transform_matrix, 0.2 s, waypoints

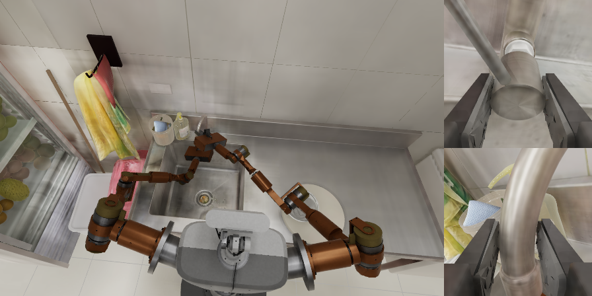R 623 214 575, 68 71 -20, 59 -69 -42, 18. L 697 198 377, 97 -17 -19, -12 -97 21, 23. Camera -187 35 1641, 56 3 -83, 9 -100 2
right matrix: 0.437 0.592 0.677 0.623 -0.164 -0.688 0.707 0.214 0.884 -0.420 -0.203 0.575; gripper: 0.018
left matrix: 0.218 -0.124 0.968 0.697 0.182 -0.969 -0.166 0.198 0.959 0.212 -0.189 0.377; gripper: 0.023

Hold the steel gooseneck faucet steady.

right matrix: 0.436 0.592 0.678 0.623 -0.165 -0.687 0.707 0.214 0.884 -0.421 -0.202 0.575; gripper: 0.000
left matrix: 0.219 -0.127 0.967 0.700 0.183 -0.968 -0.169 0.198 0.958 0.214 -0.189 0.376; gripper: 0.000
